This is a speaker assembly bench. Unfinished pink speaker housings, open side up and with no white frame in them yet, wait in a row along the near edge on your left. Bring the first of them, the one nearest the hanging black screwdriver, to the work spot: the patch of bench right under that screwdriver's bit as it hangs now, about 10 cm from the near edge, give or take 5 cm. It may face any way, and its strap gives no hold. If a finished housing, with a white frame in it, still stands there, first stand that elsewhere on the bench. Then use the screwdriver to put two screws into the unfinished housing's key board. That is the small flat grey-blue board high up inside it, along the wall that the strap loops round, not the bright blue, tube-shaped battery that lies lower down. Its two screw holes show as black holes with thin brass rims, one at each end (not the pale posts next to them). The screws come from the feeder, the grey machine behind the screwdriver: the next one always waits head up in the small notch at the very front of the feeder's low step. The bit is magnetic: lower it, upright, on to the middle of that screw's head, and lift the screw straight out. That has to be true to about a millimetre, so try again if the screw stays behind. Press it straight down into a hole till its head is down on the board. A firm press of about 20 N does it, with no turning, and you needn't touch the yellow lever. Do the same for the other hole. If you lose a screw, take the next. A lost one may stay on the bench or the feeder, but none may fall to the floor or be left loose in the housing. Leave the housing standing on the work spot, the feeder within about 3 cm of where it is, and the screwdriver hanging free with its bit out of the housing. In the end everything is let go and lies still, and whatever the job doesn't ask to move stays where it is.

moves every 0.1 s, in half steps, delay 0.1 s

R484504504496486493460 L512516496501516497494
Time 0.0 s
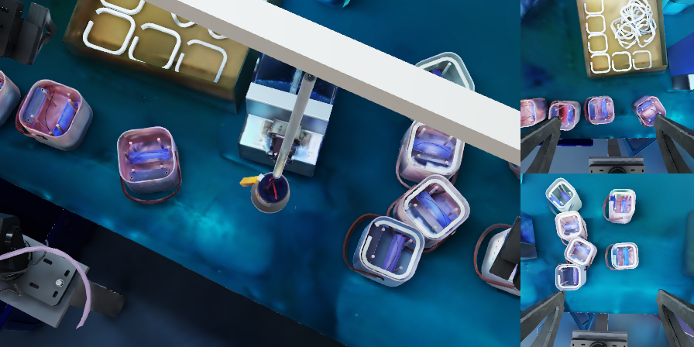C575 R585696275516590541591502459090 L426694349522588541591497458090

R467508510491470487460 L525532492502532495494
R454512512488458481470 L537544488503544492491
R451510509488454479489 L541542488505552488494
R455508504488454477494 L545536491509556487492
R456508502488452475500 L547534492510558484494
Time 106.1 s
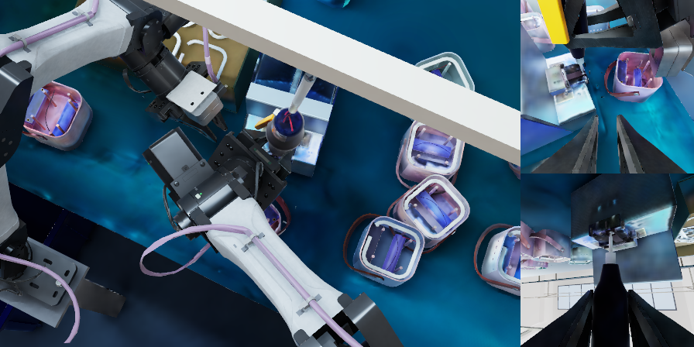C575 R508733319551559562427492568032 L486741326561559447436498423017

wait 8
R499502498
R499506498
R499506498
R501506497
R501486497504498503490
R501466497507498505490
R501468497507498505490
R501468497507498505490
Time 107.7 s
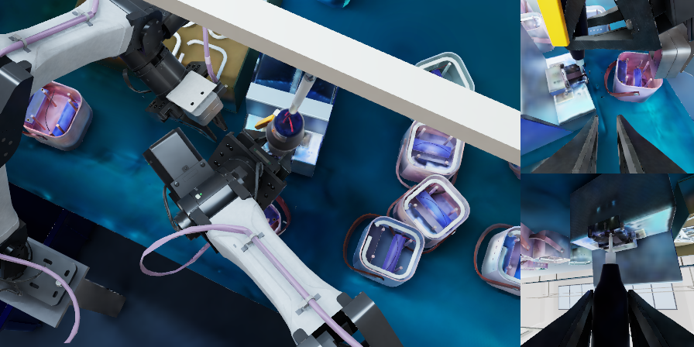C575 R508733319551559562428491568032 L486741326561559447436498423017

R501468497506498504490
R501468497506498504490
R501468497506498504490
R501468497506498504490
R500470500506500504490
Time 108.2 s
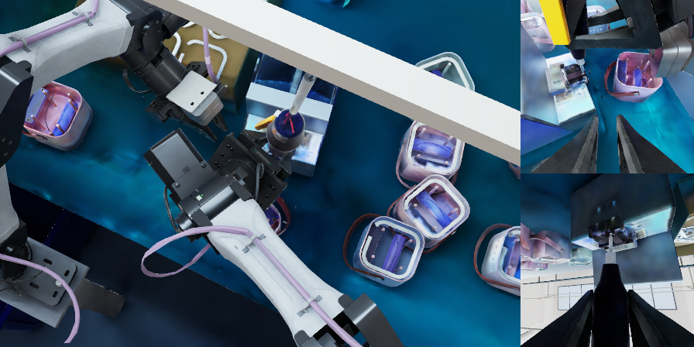C575 R508732319550559563427490568032 L486741326561559447436498423017

R500474500505500502490
R501484502
R501492502
R501494502
R499494503
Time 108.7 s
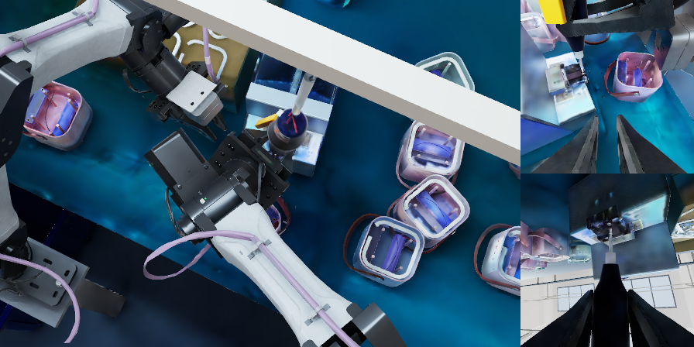C575 R508730319549559564427488567032 L486741326561559447436498423017

R499494503
R499494503
R500494504
R500494504
R500494504
R499496503
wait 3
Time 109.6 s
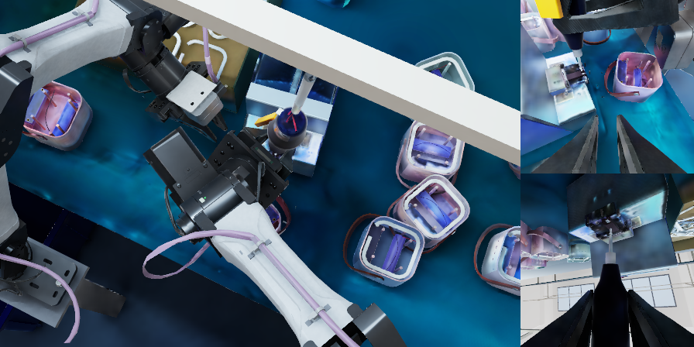C575 R508729319550559564427488568032 L486741326561559447436498423017

R497508486
R488520450494500496490
R486534404488502490490
R487544366483500484490
R500544357481502480490
R519536386484504481490
R530526429487508484490
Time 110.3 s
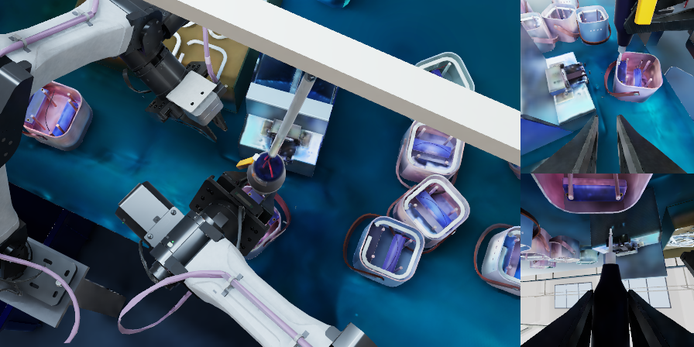C575 R502733301551558563425494566032 L486741326561559447436498423017

R531518460492506488490
R526514476493506490490
R521514480494504492490
R521514483494504492490
R519514484495502494490
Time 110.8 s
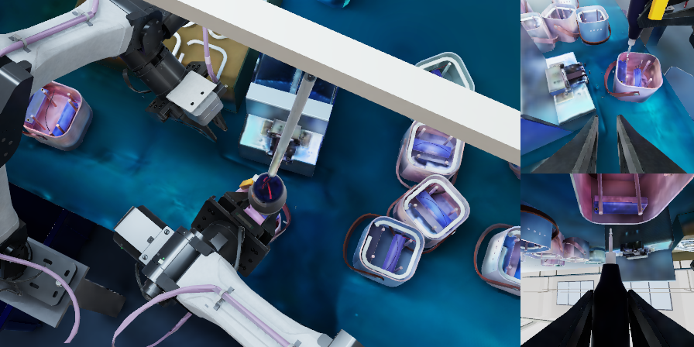C575 R503733298554558561426497568032 L486741326561559447436498423017

R517514485495502494490
R512512487494500496490
R505506493
R501502497
hold
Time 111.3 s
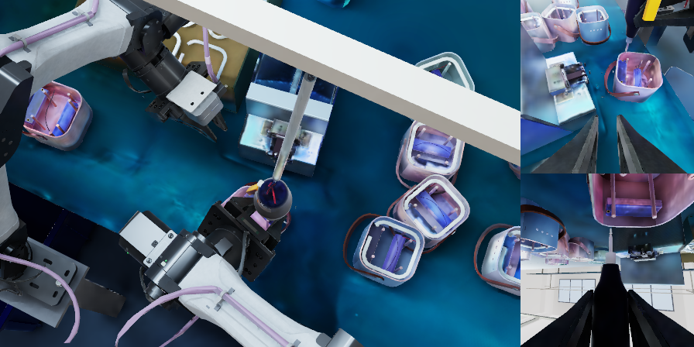C575 R506734296556557560427499568032 L486741326561559447436498423017

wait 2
R499504498
R501504497
R502506499
R500508500
R498510501
R498510501499502503490
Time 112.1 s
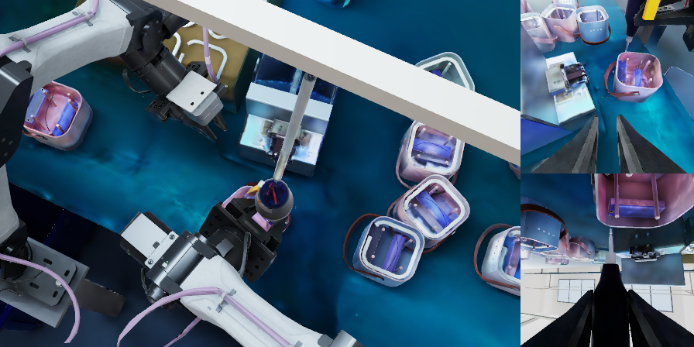C575 R506735296556557560427500568032 L486741326561559447436498423017

R498512501
R496512502
R496514502
R498516501
R498516501
R496518502502502504490
R496516504
R496514504503502505490
R494512505503502505490
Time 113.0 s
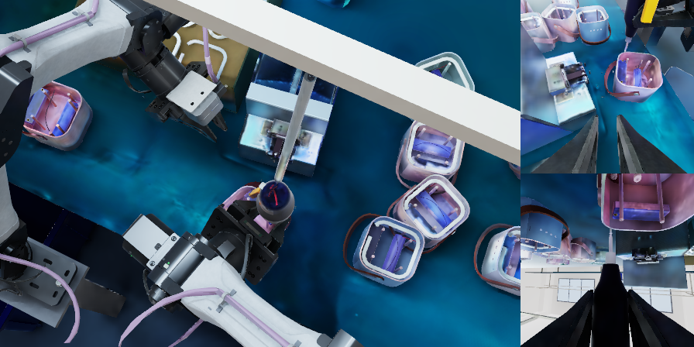C575 R507736295556557560427501568032 L486741326561559447436498423017

R494510505503502505490
R494510505503502505490
R494510505
R496510504
R496508502
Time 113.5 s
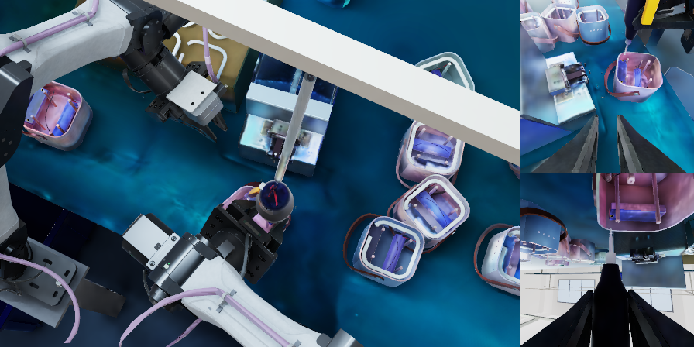C575 R506736296555557560427499568032 L486741326561559447436498423017

R500508500
R500508500
R502506499
R502506499
R502504499
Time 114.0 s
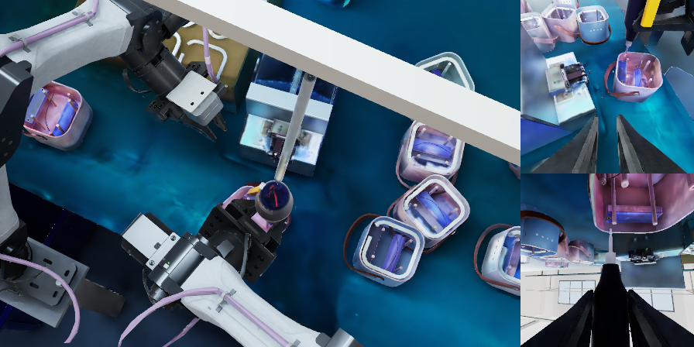C575 R506737296555558560427498568032 L486741326561559447436498423017

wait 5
R503502501
R503502501
R503504501
R503504501
hold
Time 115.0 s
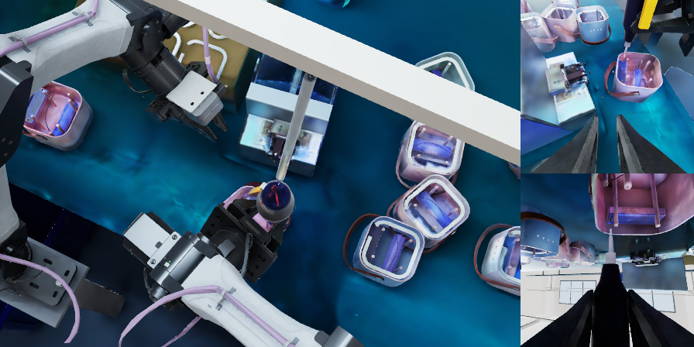C575 R506737296556558560427499569032 L486741326561559447436498423017

R501502502
R499502503
R498502501501500502490
R498502501
R498502501
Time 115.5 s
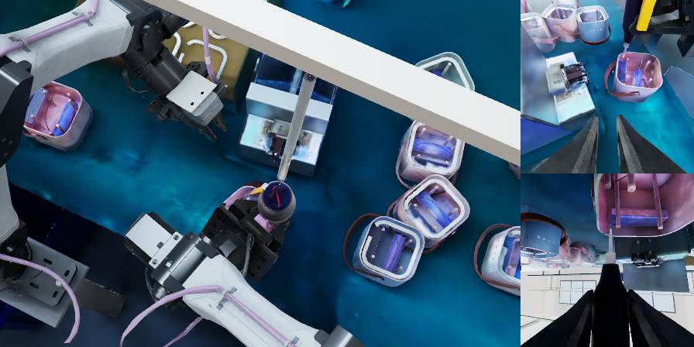C575 R507738296556558560428499569032 L486741326561559447436498423017

R498504501
hold
hold
hold
hold
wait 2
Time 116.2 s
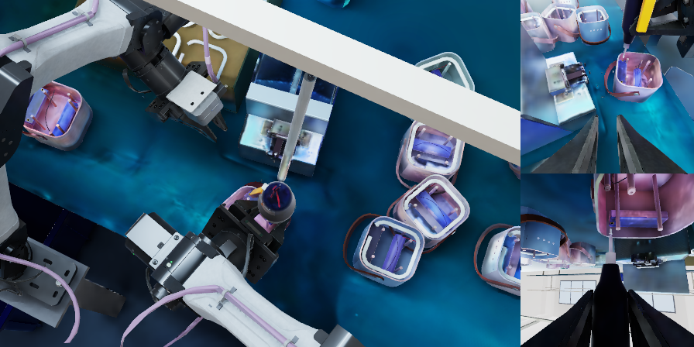C575 R507738296556558560428499569032 L486741326561559447436498423017

R498502501501500502490
hold
hold
R500502500
R500502500503500501490
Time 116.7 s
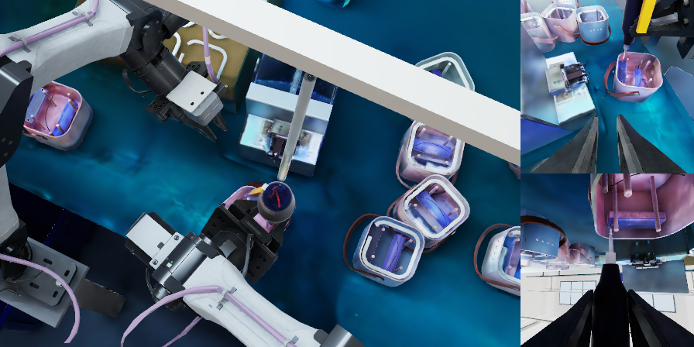C575 R506739296555558560428498569032 L486741326561559447436498423017

hold
R500502500
hold
hold
hold
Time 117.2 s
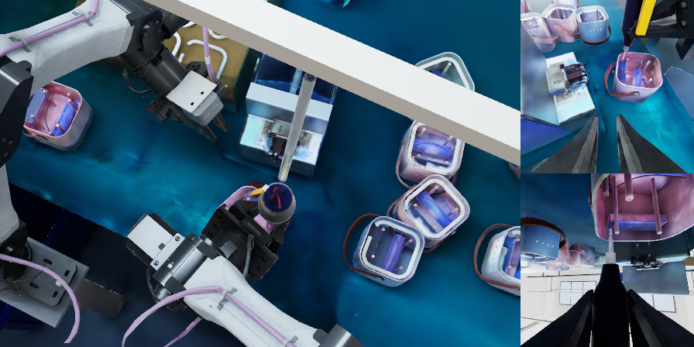C575 R506739296555558560428497569032 L486741326561559447436498423017

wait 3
R500500500
hold
R503500501
hold
R501500502
hold
R501500502
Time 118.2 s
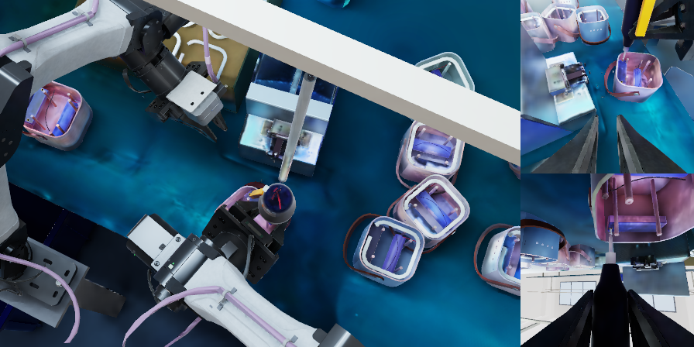C575 R506740296555558560428497569032 L486741326561559447436498423017

hold
hold
R502500499
R502502499
hold
hold
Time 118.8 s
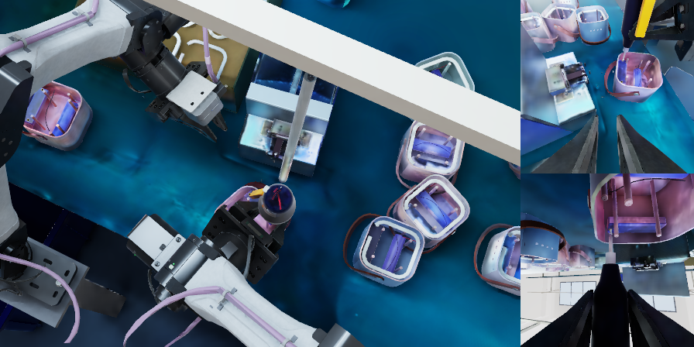C575 R507740296555558560428497569032 L486741326561559447436498423017

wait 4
R501500502501500502490
hold
R500502500
hold
R500504500
R500506500
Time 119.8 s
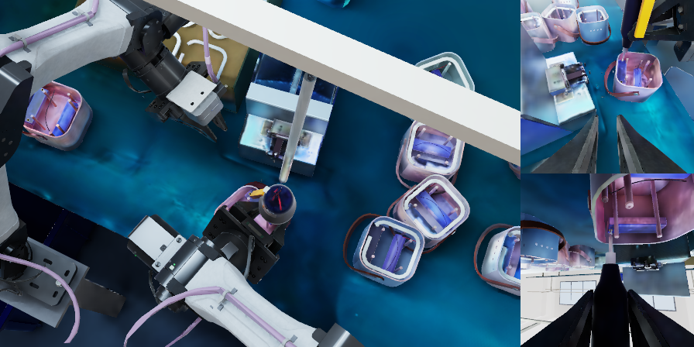C575 R507740296555558561428497569032 L486741326561559447436498423017

R498512496
R496516493499498503490
R494524487499496503490
R491530482497494504490
R490536480489494505490
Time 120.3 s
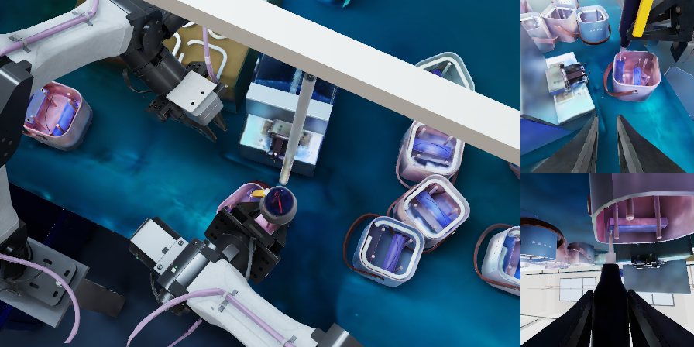C575 R507740296556553564427495568032 L486741326561559447436498423017

R488542479483494506490
R488548479475494508490
R488554479470494508490
R487556478470494508490
R485560474470494508490
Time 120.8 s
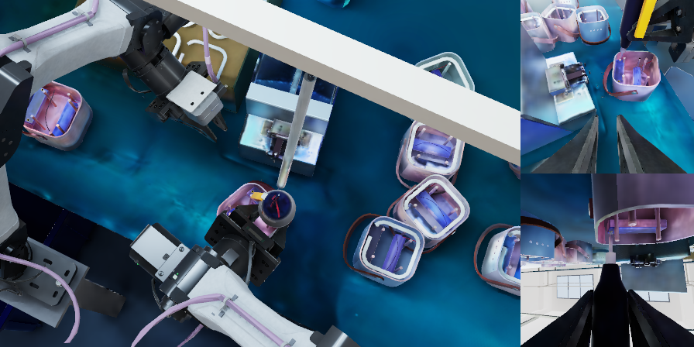C575 R507741296555552565425496566032 L486741326561559447436498423017

R485558474471496510490
R488558475471496510490
R491540487471500510490
R496522497471504510490
R493522495471504510490
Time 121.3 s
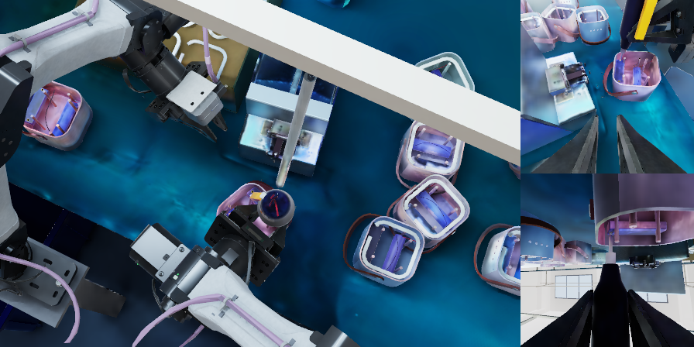C575 R507741296554554564425497566032 L486741326561559447436498423017

R492524493475502508490
R491524491480500505490
R493524490484500504490
R493522490484500504490
R493522490484500504490
